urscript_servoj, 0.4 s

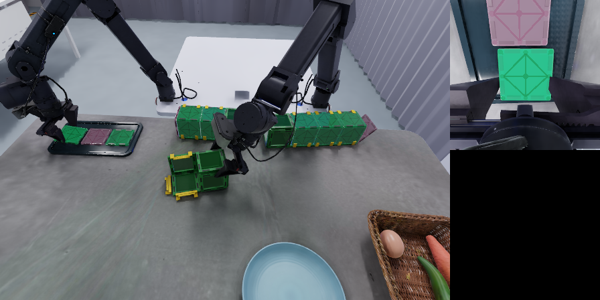R joints -50 112 78 -52 0 41, 243 -573 22, 2 2 -100, 100 1 2, 70. L joints -38 120 88 -21 24 31, 377 -74 77, 16 -65 -74, 97 24 0, 81. Camera 787 -32 560, -69 -3 -73, -5 100 1
servoj([-0.8692, 1.9480, 1.3549, -0.9160, -0.0019, 0.7088]) # right
rq_move(51) # right
servoj([-0.6594, 2.0915, 1.5410, -0.3728, 0.4196, 0.5441]) # left
rq_move(19) # left

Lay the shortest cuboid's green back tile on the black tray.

servoj([-0.8750, 1.9539, 1.3575, -0.9225, 0.0236, 0.7030]) # right
rq_move(111) # right
rq_move(111) # left
